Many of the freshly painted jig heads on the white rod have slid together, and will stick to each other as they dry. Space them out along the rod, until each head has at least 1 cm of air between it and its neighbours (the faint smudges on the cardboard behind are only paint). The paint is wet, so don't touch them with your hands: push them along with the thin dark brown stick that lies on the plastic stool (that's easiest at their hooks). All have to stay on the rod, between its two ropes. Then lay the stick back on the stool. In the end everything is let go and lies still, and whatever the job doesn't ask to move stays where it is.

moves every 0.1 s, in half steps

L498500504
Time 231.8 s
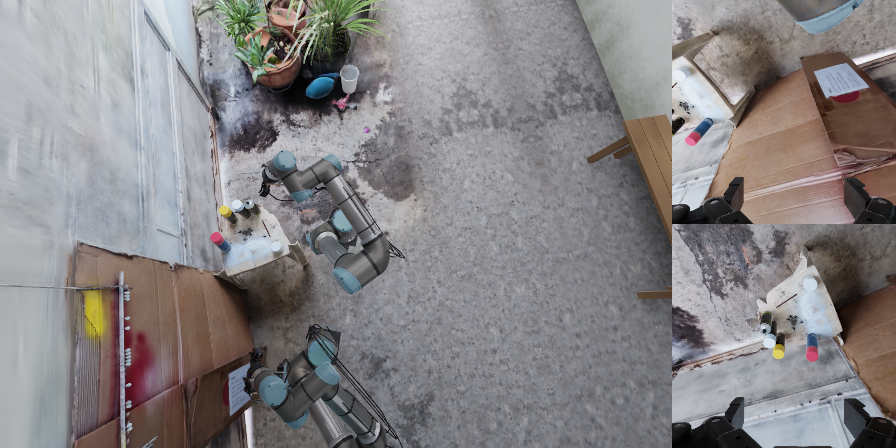C577 R418844377454589504485497401088 L414839193452587508482499402088

L491496515502496500500
L480494533506492498500
L465490556510488495500
L449486583514482495500
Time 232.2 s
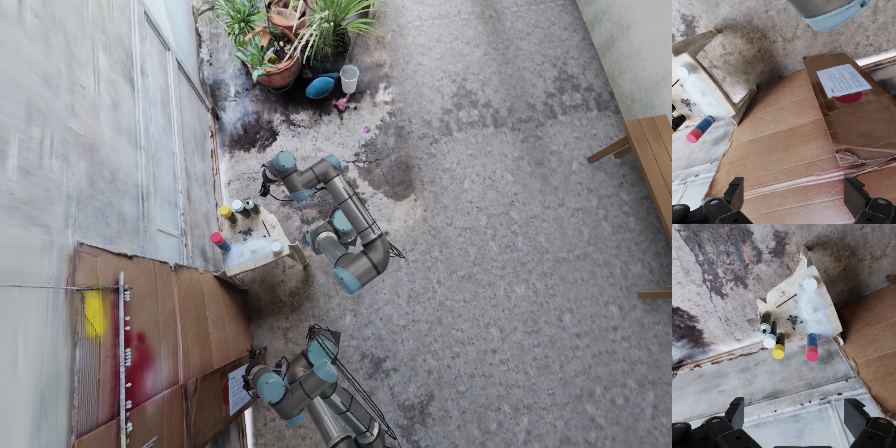C577 R418844377454589504485497401088 L412839196452587508485501401088

L434486610520476493500
L422488637524472493500
L409494664527466490500
L399502690529462488500
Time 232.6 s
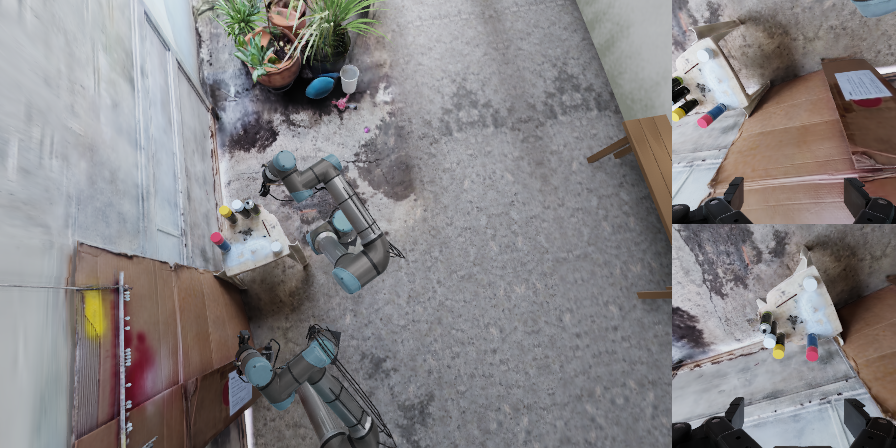C577 R418844377454589504485497401088 L403837211454588511497511401088

L388514715531456486500
L382530737535452484500
L409528688527462486500
L406546702529460484500
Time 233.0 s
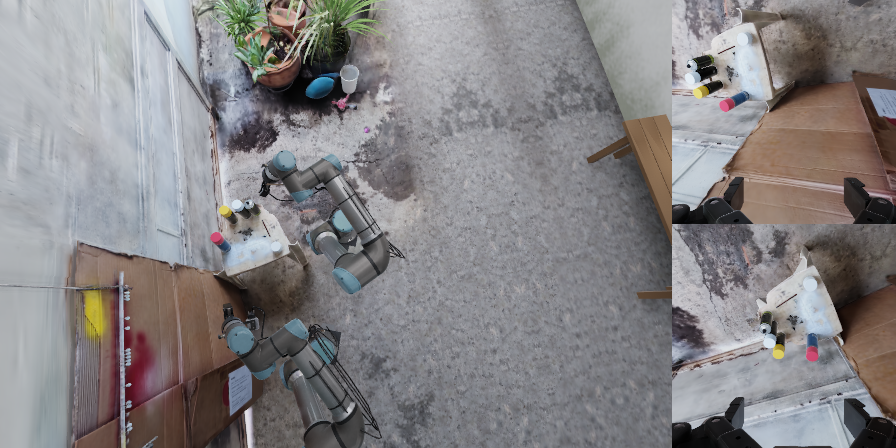C577 R418844377454589504485497401088 L390840237457589514515523404088

L405566718531458482500
L397592751533450480500
L418580703527460484500
L417604721529456482500
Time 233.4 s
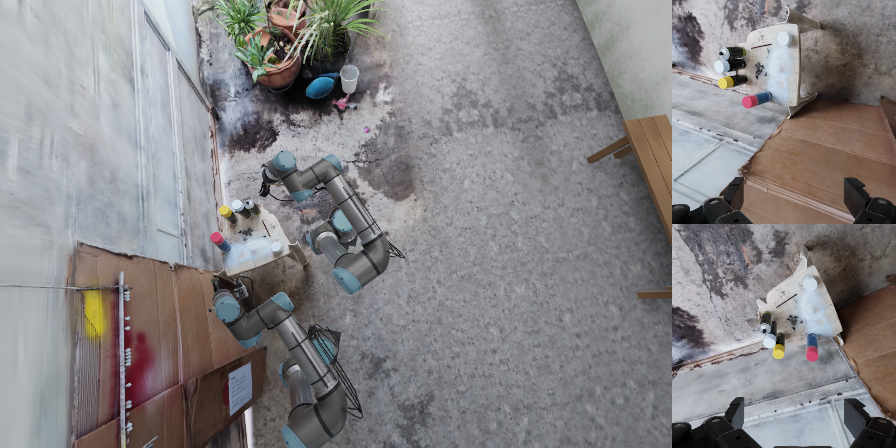C577 R418844377454589504485497401088 L378848263461590518534533412088

L420630735531452480500
L439608690525460482500
L438640712527454480500
L441672726529450476500
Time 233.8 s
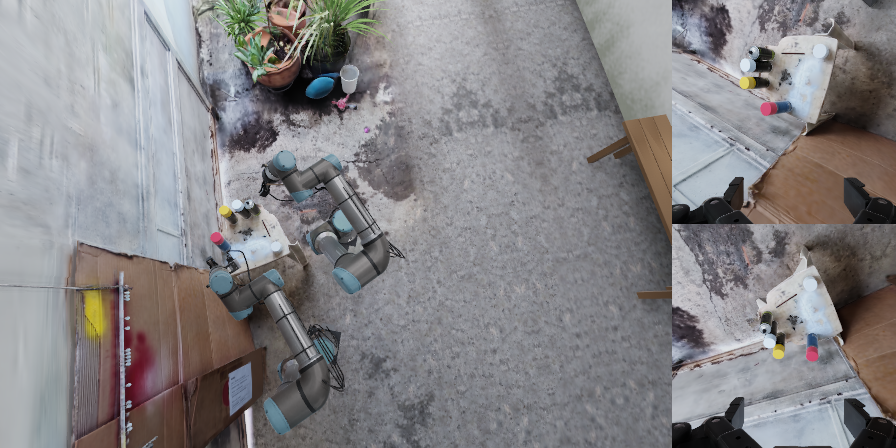C577 R418844377454589504485497401088 L370863288464591521552539424088

L455644681523460481500
L457680697525454479500
L466712706527450474500
L476676664521460481500
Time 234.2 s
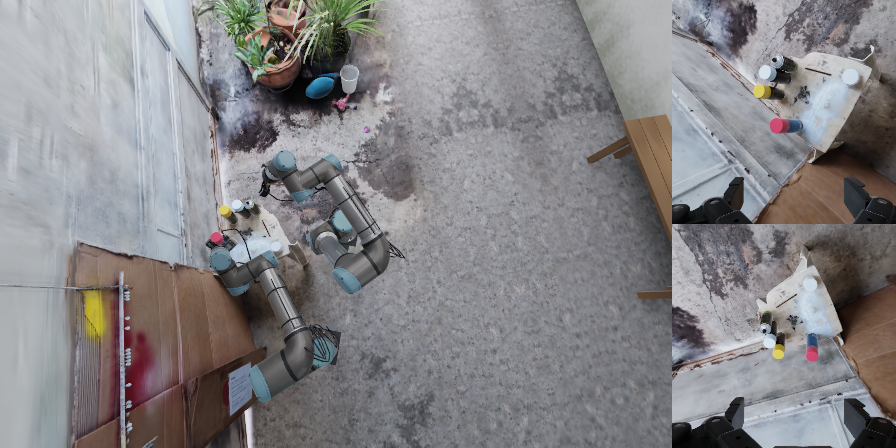C577 R418844377454589504485497401088 L364884312468591524569540440088

L484712673525454477500
L491658625517466483500
L498698636521458479500
L508738644523452475500
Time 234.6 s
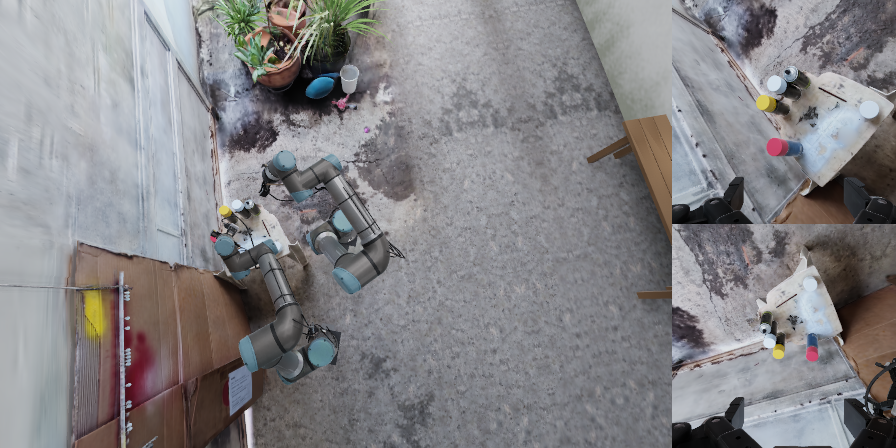C577 R418844377454589504485497401088 L363906330471592527582538457088

L509698616517462479500
L519734619519456475500
L531760612518452473500
L527710587515462479500
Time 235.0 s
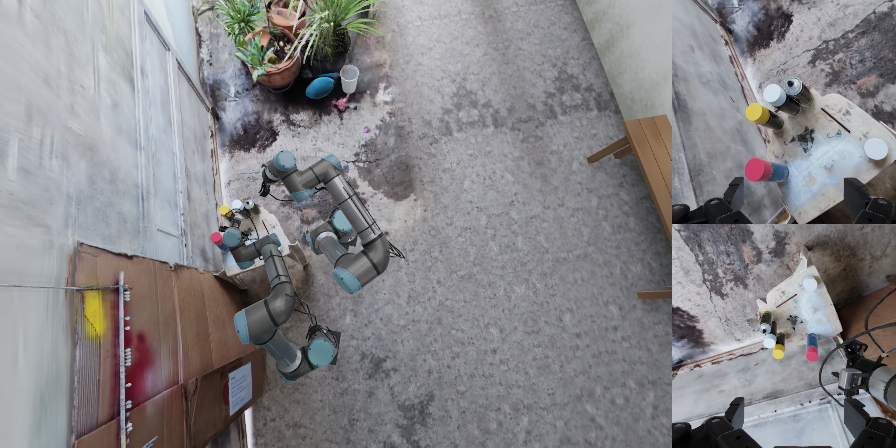C577 R418844377454589504485497401088 L365934345475592530592532476088

L537738582517458475500
L548754569517456475500
L541704552513464479500
L551724543515462477500
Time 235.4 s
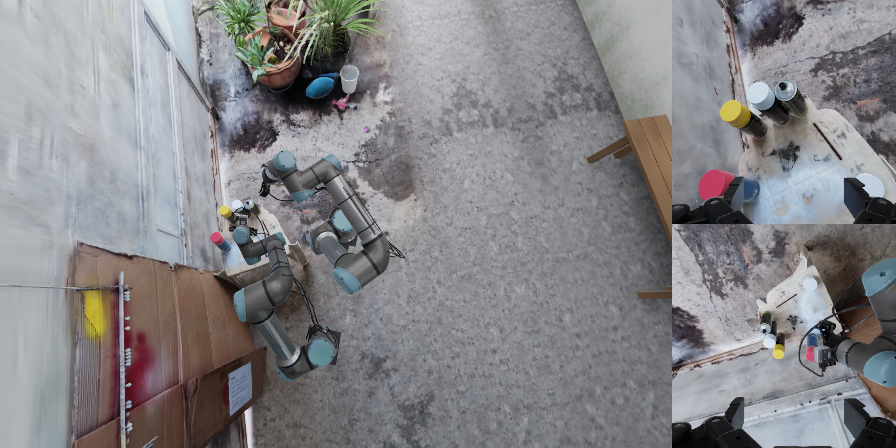C577 R418844377454589504485497401088 L369962354479593532597524494088

L558732533513460475500
L567750522514458473500
L555698513511466479500
L558694503509466479500
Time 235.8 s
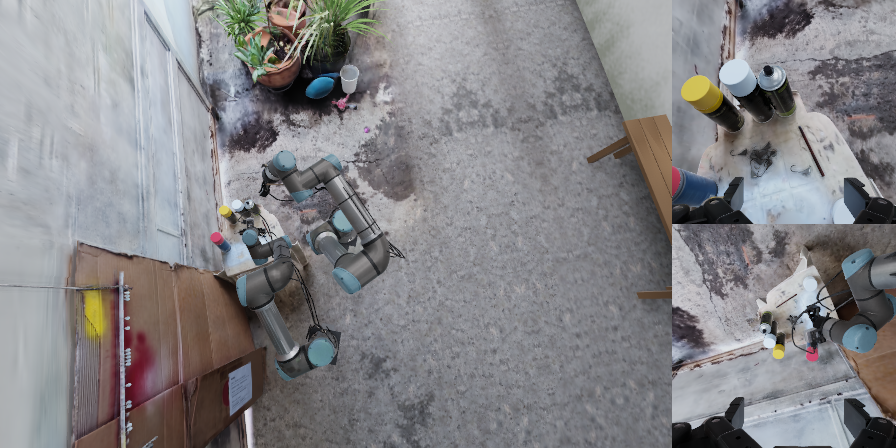C577 R418844377454589504485497401088 L376989357483593534598514511088

L560686494509468481500
L561684486509468479500
L561674482507470482500
L555654479507474484500
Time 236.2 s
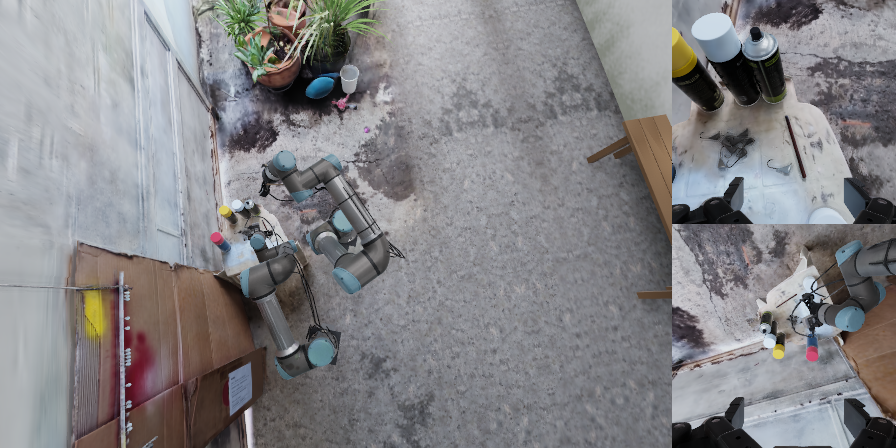C577 R418844377454589504485497401088 L383999356486593535597506524088

L547624479505478486500
L533590484503484490500
L521558489502490494500
L514534493502494496500
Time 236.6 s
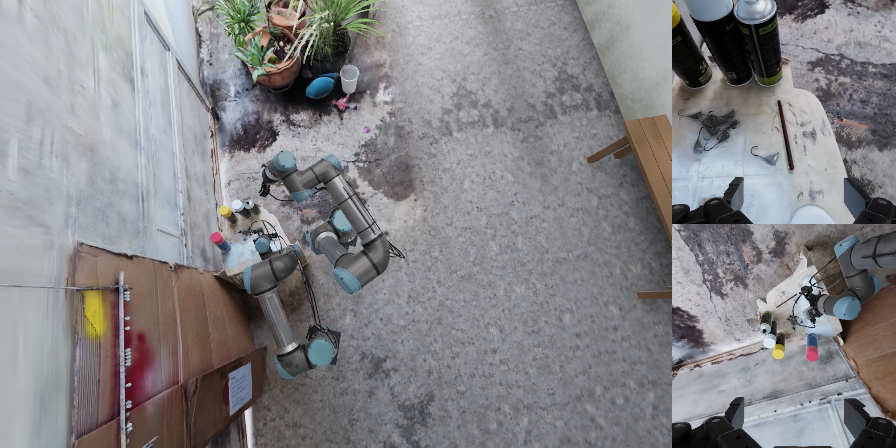C577 R418844377454589504485497401088 L387999354488593535595501532088

L508518496
L504510498
L502506500
L502504500
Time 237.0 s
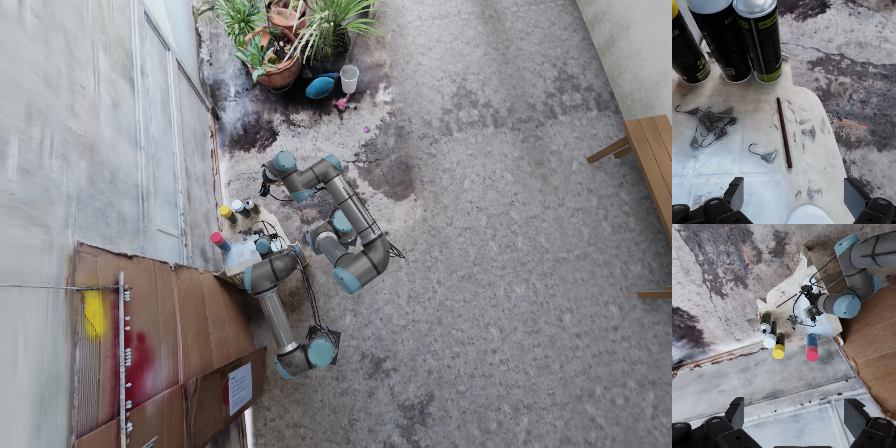C577 R418844377454589504485497401088 L388999353488593535595500532088

hold
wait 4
L495512510502498502500
L486544533510494507500
L475588560521486513500
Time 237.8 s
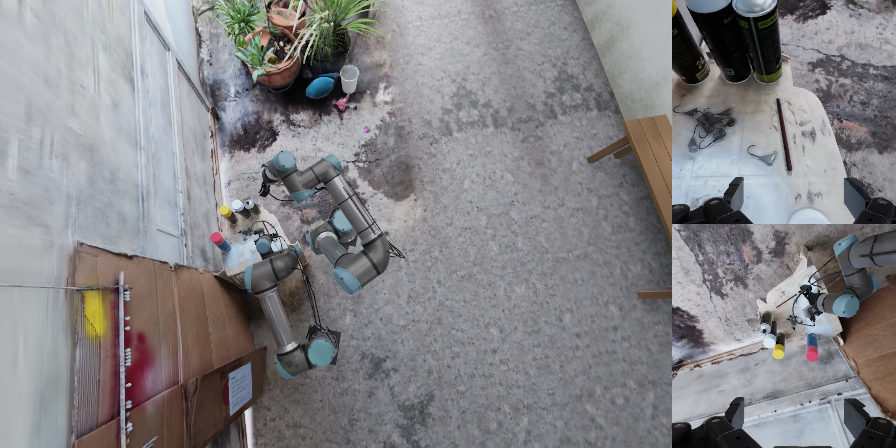C577 R418844377454589504485497401088 L388999355487592537594500533088

L468628576533480516500
L467654578541474518500
L472654564543474517500
L481628543537478514500
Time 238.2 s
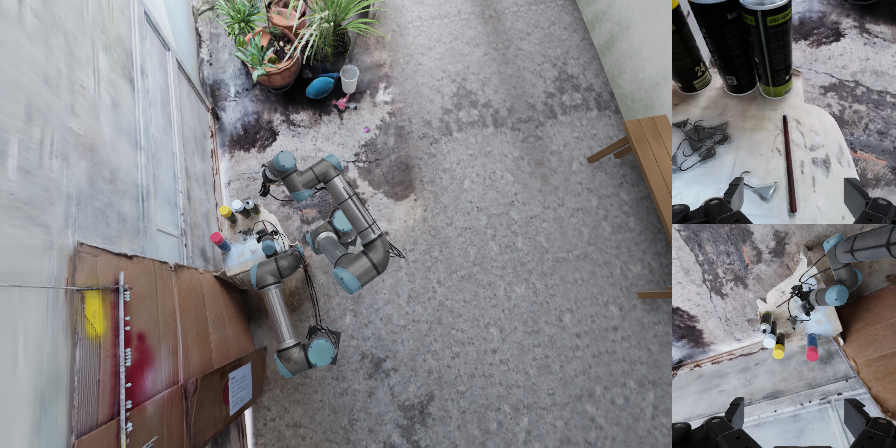C577 R418844377454589504485497401088 L384999364477584548591501542088

L489588525525484511500
L495552510514490505500
L498526504508494504500
L498512502
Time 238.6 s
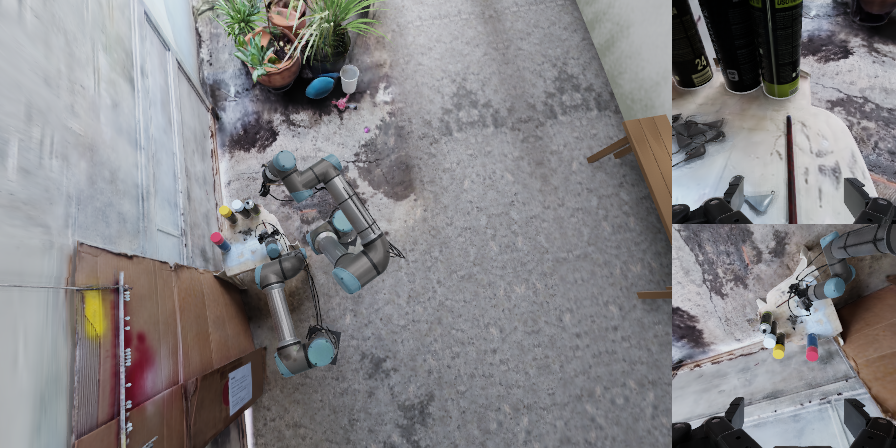C577 R418844377454589504485497401088 L383999367471579554588500547088

L498506500
hold
hold
hold
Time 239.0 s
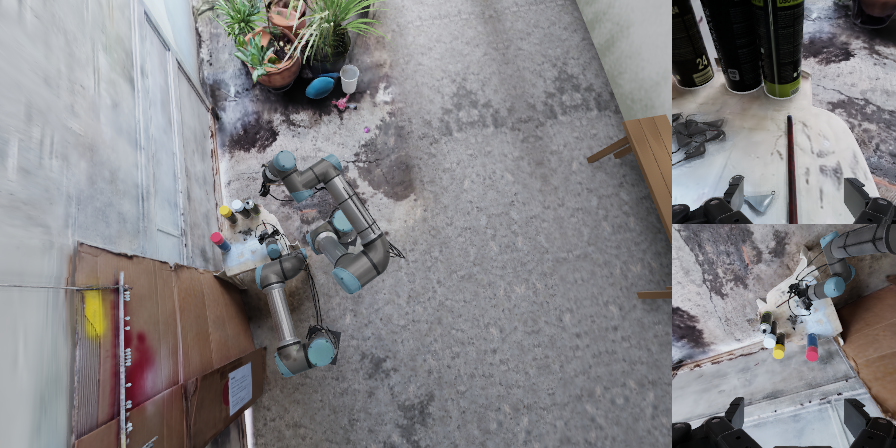C577 R418844377454589504485497401088 L383999367471579554588500547088

hold
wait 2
L498500506500500500460
L497502510500498500460
L495504514500498500460
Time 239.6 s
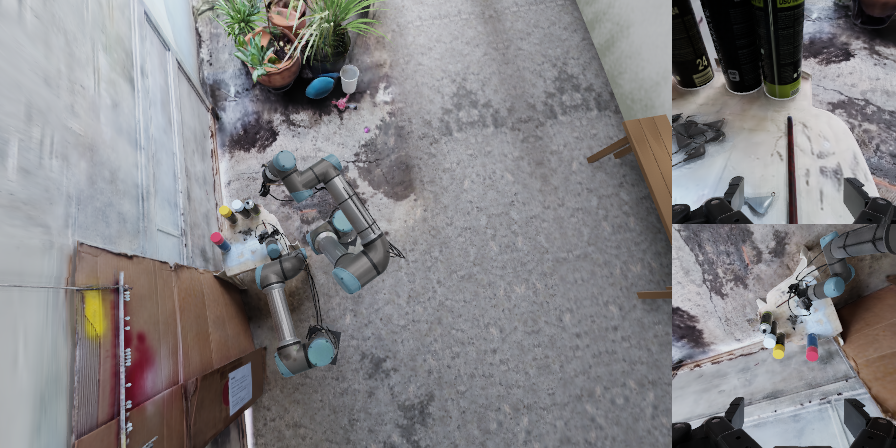C577 R418844377454589504485497401088 L382999367470579554588500548079

L493506516
L493508516500498500460
L493508514500500500461
L495508512500500500470
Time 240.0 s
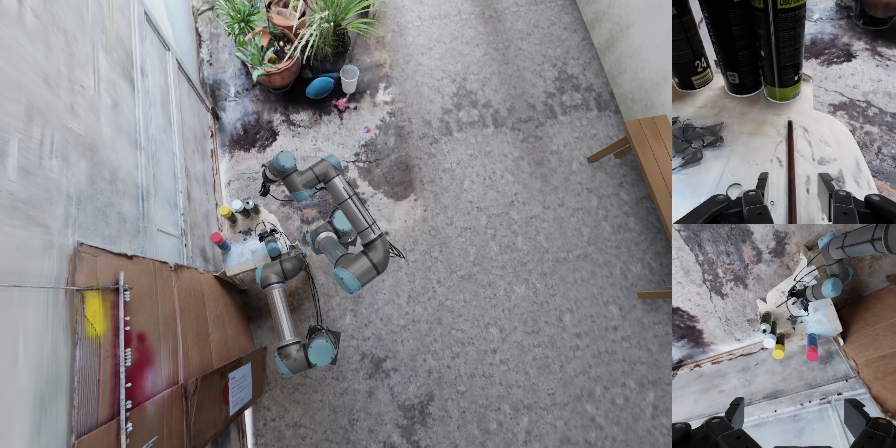C577 R418844377454589504485497401088 L382999369470578554588500548040

L495510510500500498470
L496510508500500498485
L496510506
L496510506
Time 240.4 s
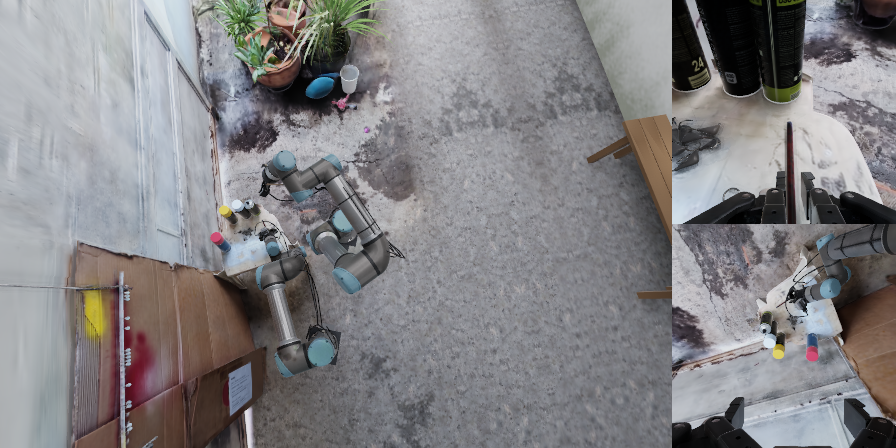C577 R418844377454589504485497401088 L381999370470579554588500548017

L498510504
L498510502
L498510502
L498510500
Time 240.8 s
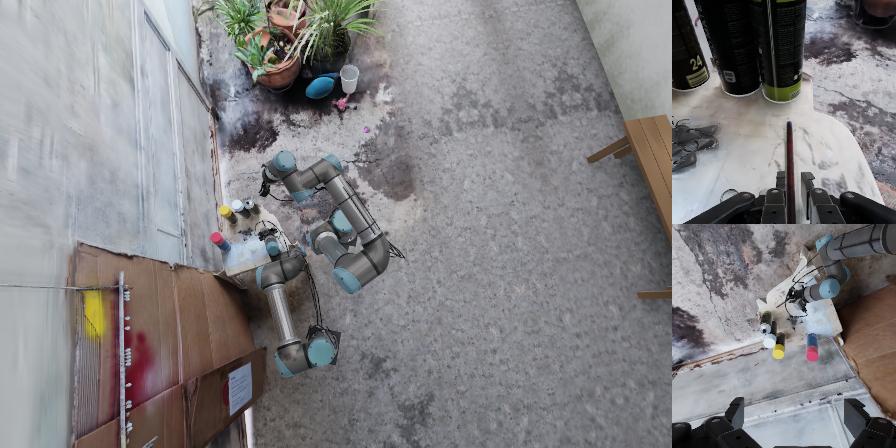C577 R418844377454589504485497401088 L381999371471579554588500548017

L498508500
L500508500
L500508498
L500508498
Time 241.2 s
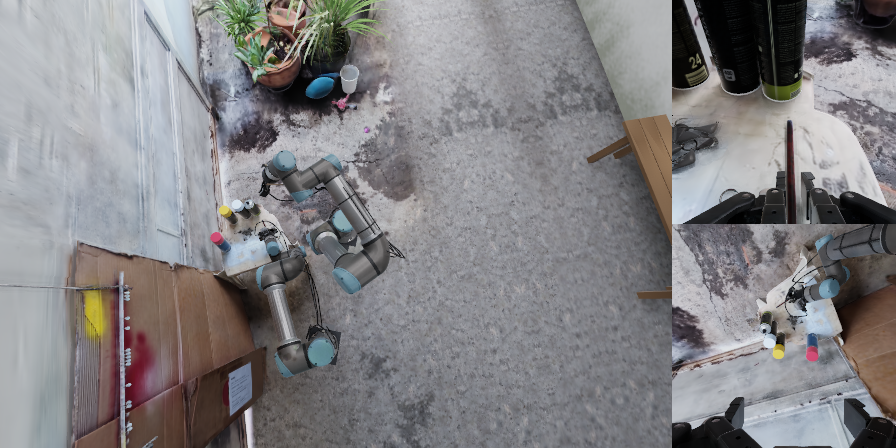C577 R418844377454589504485497401088 L381999371471579554588500548017

L500508498
L500508498
L500508498
L500508498
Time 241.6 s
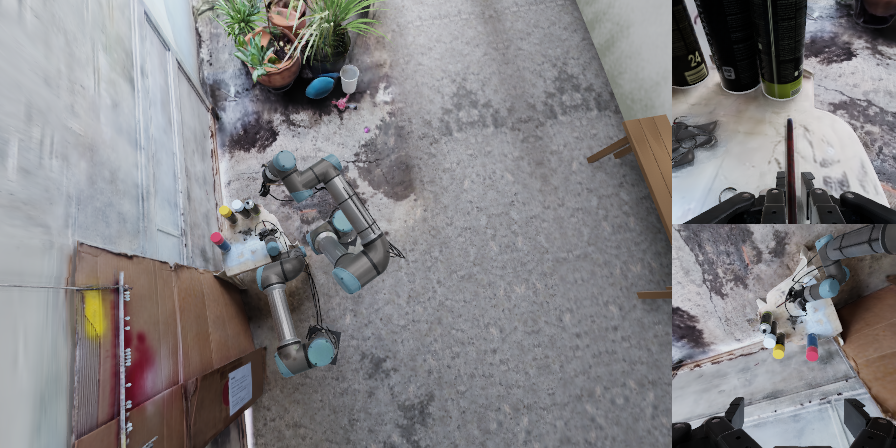C577 R418844377454589504485497401088 L381999371471579554588500548017

L500508498
L500506498
hold
hold
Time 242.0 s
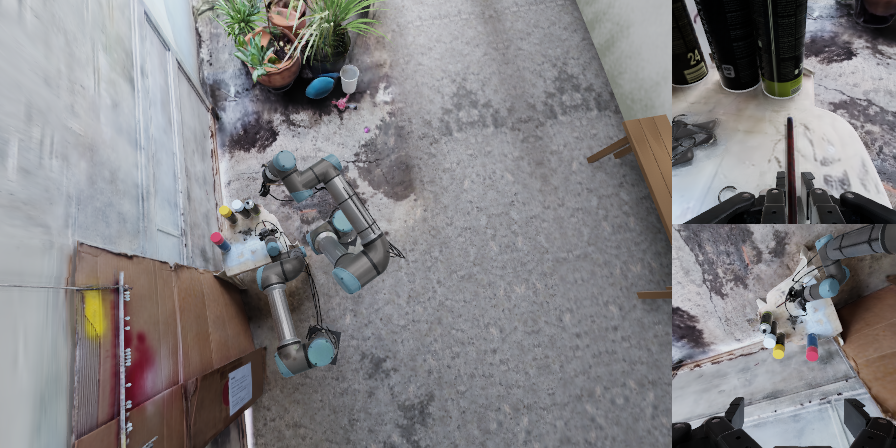C577 R418844377454589504485497401088 L381999371471579554588500548017

L500504500
L500504500
L500504500
hold
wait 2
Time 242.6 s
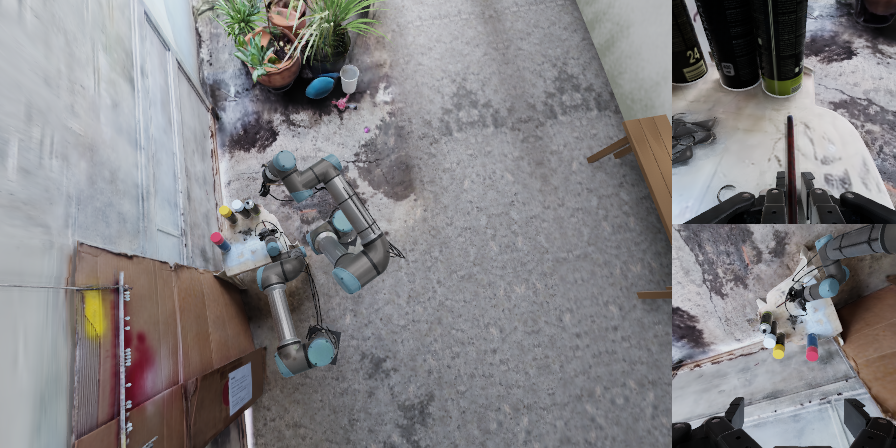C577 R418844377454589504485497401088 L381999371471579554588499548017

hold
L500502500
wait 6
L500504500
L500506500
L500506500
L500506498
L502506498
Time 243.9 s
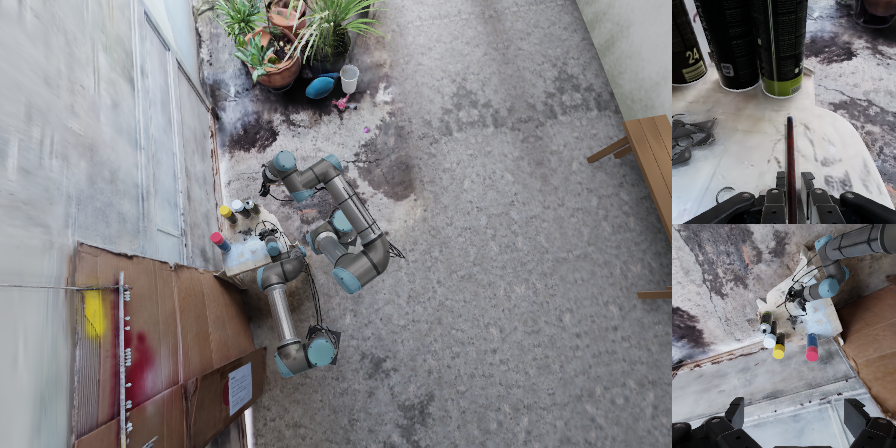C577 R418844377454589504485497401088 L381999371470578555588499548017

L502504496
L502504496
L502504496
L502504496
L502504496
L502504496
L502504496498500500483
L502504496498500500483
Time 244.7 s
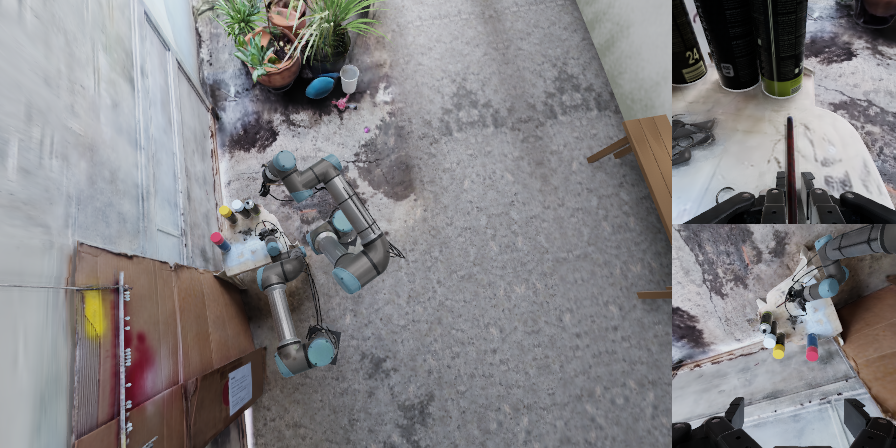C577 R418844377454589504485497401088 L381999371470578555588499548017

L502504496498500500483
L502504496
L504504498498500500493
L504504498498500500493
L504504498498500500493
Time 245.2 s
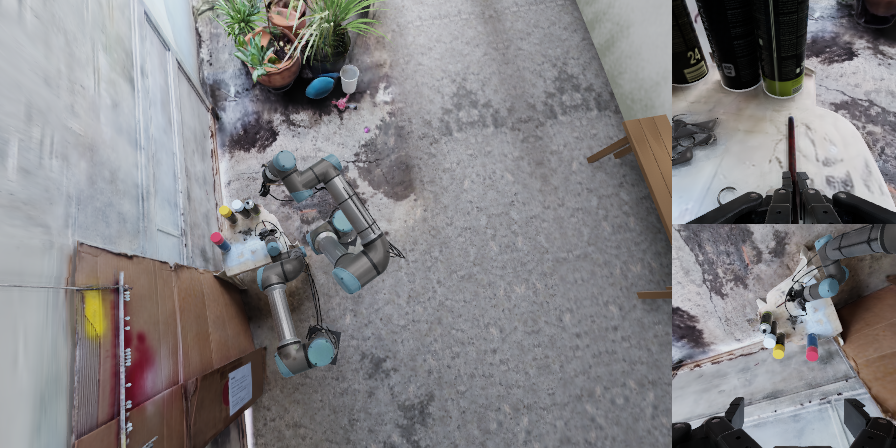C577 R418844377454589504485497401088 L380999371470578554587500549007

L504504498
L504504498
L504504498
L504504498
L504498498
L504490498
L504470496
L502450496
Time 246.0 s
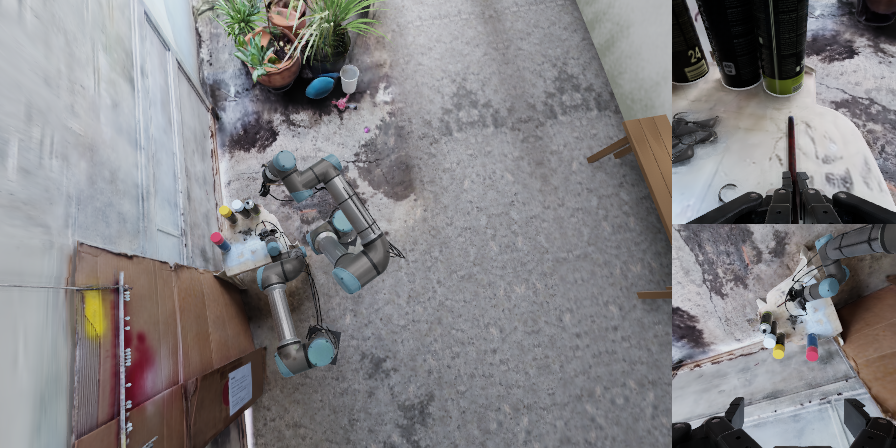C577 R418844377454589504485497401088 L381999370470579553587500549007

L502416496
L500384496
L499354488
L499332480
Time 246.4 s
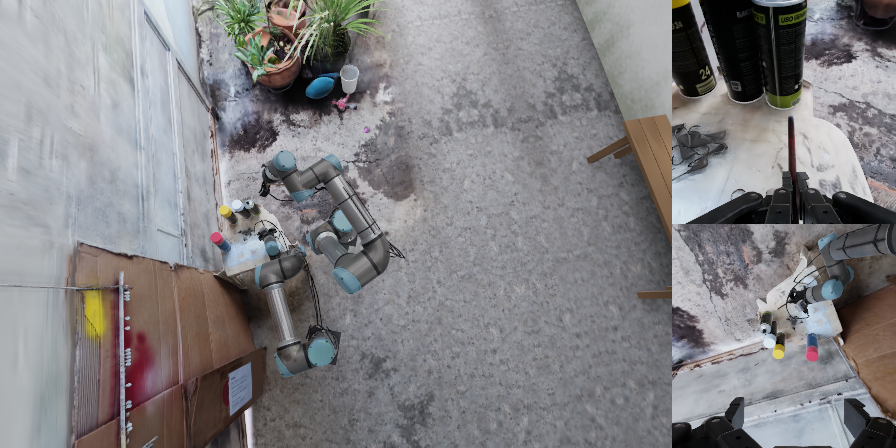C577 R418844377454589504485497401088 L381999369470579553587500549007

L498318470502496500493
L498356474
L500352468502494500493
L500348460502492500493
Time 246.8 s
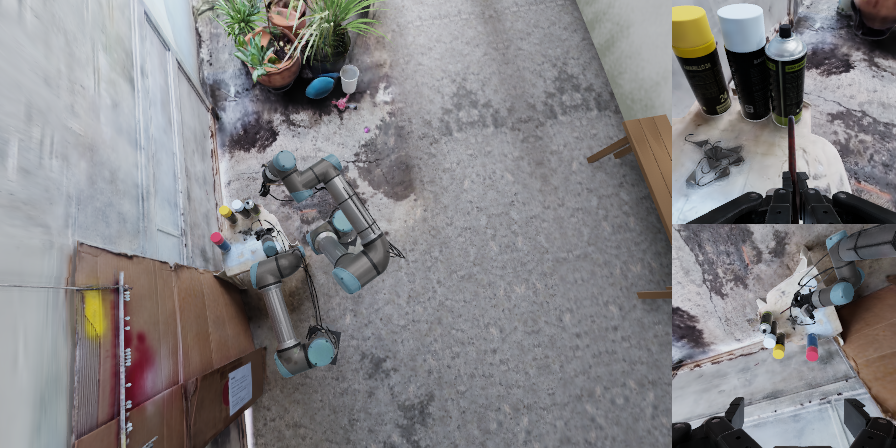C577 R418844377454589504485497401088 L381999365470579553587500550007

L499332452500490502493
L498364460500490502493
L497358454500488502493
L499354448502486500493
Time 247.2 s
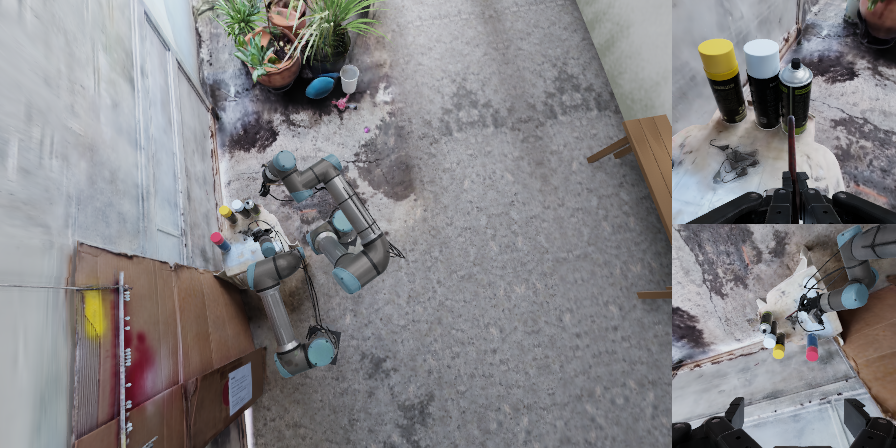C577 R418844377454589504485497401088 L381999360467579552584500554007

L500340440502484500493
L500326432502482500493
L501364446502486502493
L500362440500484502493
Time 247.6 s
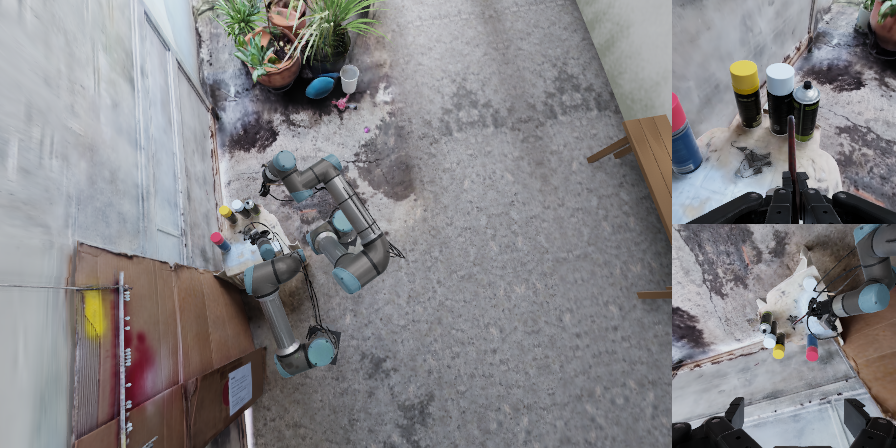C577 R418844377454589504485497401088 L381991353463579550581500559007

L500358434500482502493
L500344426500478502493
L499332416500474500493
L500370434502480500493
